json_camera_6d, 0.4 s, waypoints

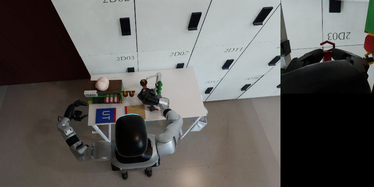R 27 -30 1077, -27 -84 46, -96 25 -10, 14, tips -14 76 125, -14 98 123, -50 44 58. L -317 94 987, 98 -10 20, -18 -87 47, 57, tips 13 50 125, 15 116 132, 46 41 54. Camera 1085, -2 -46 -89
{"right": {"position": [0.027, -0.030, 1.077], "rotation": [0.030, 0.473, 0.880, -0.961, 0.255, -0.104], "gripper": 0.014, "thumb": [-0.014, 0.076, 0.125], "index": [-0.014, 0.098, 0.123], "middle": [-0.050, 0.044, 0.058]}, "left": {"position": [-0.317, 0.094, 0.987], "rotation": [-0.128, 0.492, 0.861, -0.181, -0.865, 0.467], "gripper": 0.057, "thumb": [0.013, 0.050, 0.125], "index": [0.015, 0.116, 0.132], "middle": [0.046, 0.041, 0.054]}}

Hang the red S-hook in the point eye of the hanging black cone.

{"right": {"position": [0.025, -0.027, 1.083], "rotation": [0.039, 0.483, 0.875, -0.962, 0.254, -0.097], "gripper": 0.000, "thumb": [-0.014, 0.076, 0.125], "index": [-0.014, 0.098, 0.123], "middle": [-0.050, 0.044, 0.058]}, "left": {"position": [-0.316, 0.094, 0.986], "rotation": [-0.129, 0.492, 0.861, -0.182, -0.865, 0.467], "gripper": 0.063, "thumb": [0.013, 0.051, 0.125], "index": [0.014, 0.114, 0.132], "middle": [0.046, 0.041, 0.054]}}
